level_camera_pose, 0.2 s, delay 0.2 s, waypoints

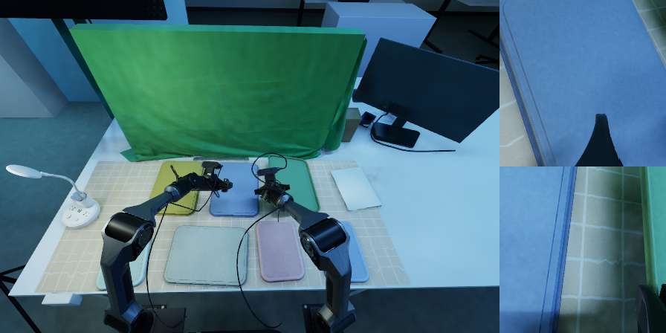R 118 794 518, 14 79 59, 98 -21 5, 8. L -94 773 523, 48 73 48, 87 -33 -37, 56. Camera 870, 2 78 63, 100 -2 0
R529698380514579559598479505008 L476693381548573548587467463056

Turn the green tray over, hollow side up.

R531708381515579560598479503000 L470697380542579545591465476055
